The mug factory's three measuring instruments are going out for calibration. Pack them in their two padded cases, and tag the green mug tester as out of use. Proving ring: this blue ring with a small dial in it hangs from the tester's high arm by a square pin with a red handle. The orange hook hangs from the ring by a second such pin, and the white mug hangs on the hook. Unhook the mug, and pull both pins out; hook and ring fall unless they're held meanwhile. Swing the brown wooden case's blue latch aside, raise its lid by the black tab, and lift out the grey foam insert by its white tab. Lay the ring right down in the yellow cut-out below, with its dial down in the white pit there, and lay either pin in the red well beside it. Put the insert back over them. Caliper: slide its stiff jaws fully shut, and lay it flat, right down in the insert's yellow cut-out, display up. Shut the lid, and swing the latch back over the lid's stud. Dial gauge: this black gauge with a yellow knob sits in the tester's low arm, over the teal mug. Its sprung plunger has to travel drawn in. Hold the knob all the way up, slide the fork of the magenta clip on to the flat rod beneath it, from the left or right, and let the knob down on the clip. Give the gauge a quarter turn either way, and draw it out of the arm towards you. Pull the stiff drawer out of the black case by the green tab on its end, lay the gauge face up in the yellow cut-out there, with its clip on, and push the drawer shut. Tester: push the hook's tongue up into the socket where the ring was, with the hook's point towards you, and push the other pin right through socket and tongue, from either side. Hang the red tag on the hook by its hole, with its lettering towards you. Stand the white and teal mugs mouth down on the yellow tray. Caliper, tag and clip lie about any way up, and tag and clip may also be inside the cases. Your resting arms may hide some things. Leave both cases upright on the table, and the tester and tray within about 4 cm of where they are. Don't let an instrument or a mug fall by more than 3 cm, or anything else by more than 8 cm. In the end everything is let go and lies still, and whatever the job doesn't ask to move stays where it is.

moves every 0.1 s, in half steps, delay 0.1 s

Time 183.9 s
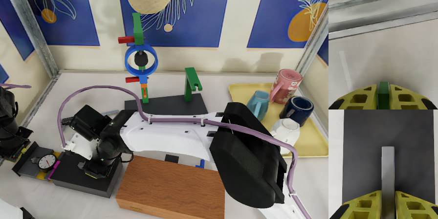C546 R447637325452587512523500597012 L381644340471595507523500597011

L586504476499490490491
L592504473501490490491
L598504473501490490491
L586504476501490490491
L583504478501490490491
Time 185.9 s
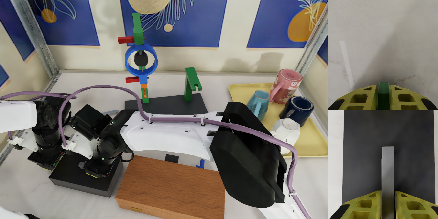C546 R447637325452587511523500597012 L411644333469595506522501598011

R496500498 L532506494501500488491
R496500498 L532506494501500488491
R496500498 L532506494501500488491
R496500498 L532506494501500488491
R496500498 L532506494501500488491
R500498498500500500531 L514502497500500496533
R502496500500500500531 L496498500500502502533
R504498500498504500522 L498498500500500502523
R513500509494510496500 L500500500
R519502515494516494500
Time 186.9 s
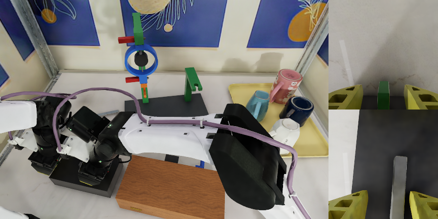C546 R444636323449585510516497599041 L411644333470595506522501597042

R521504517492516495500
R529492514492518495500 L504488496498498500500
R539482511491518493500 L507478491
R559460516489522493500 L518446493500504500500
R582438518485524493500 L526416496502508500500
R600438531479534491500 L530408498506520502500
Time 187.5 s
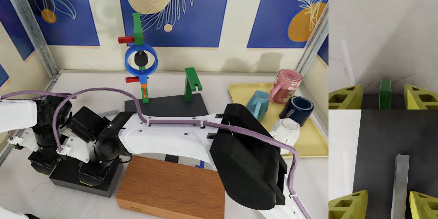C546 R446635322450586510515498599041 L412642333470595505523503597042

R612446548473542494500 L524418494506530502500
R606470550473544492500 L515444485500530504500
R611492540467546488500 L513450485498538504500
R612498530463546489500 L515446491500544504500
R600490521467542490500 L516446495504540504500
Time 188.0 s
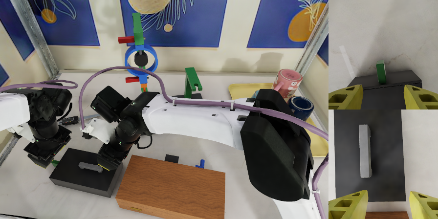C546 R461631331453588508531508595041 L416632333471595513541500591042

R604480523467544492500 L518442497506542504500
R606476522466548494500 L520442499506546504500
R597478513470542494500 L518448499506540504500
R603482513465546492500 L518444501506544502500
R607484508463548493500 L522442498506548502500
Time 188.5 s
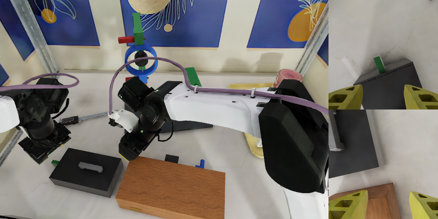C546 R473630336455589505546518587041 L418626333473594521559499581042

R594484501467542492500 L520446499506542502500
R602484501465546492500 L526444498508546499500
R606482496463548493500 L528442498508550499500
R589482490467542492500 L526450498506542498500
R597482489463546493500 L528444500508546497500
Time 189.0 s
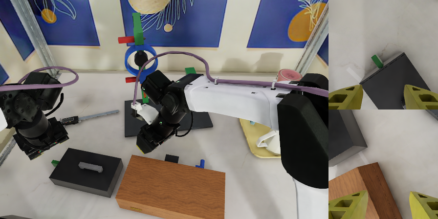C546 R487630340457590501561529574041 L420619332476593529577499564042

R601482485462548495500 L530442500508552499500
R613484478456554495500 L532434498510558499500
R621482479453558493500 L534428498512562499500
R614480472454558495500 L536428497510564497500
R608480464454558495500 L536430495510566499500
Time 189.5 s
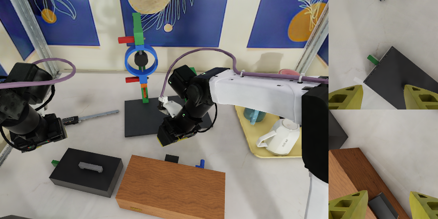C546 R504629342455589496577540550041 L423610332486592537593500536042

R603482454452558497500 L536430495510566499500
R599480453450558498500 L533432492510564499500
R595480449450558500500 L531430492512564497500
R590480447450556500500 L531430492512562497500
R569484451458544497500 L527444492510548495500
